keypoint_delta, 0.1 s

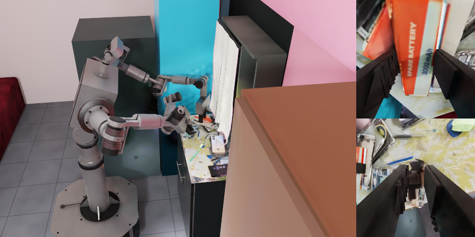R 75 1202 1622, 47 86 22, -26 37 -89, 20. L 161 1244 1817, 1 100 0, -42 0 -91, 45. Camera 1265, 0 56 83, 100 0 0

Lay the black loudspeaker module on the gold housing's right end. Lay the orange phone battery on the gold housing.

R477509515497504484506491522 L500500500504500508496500492
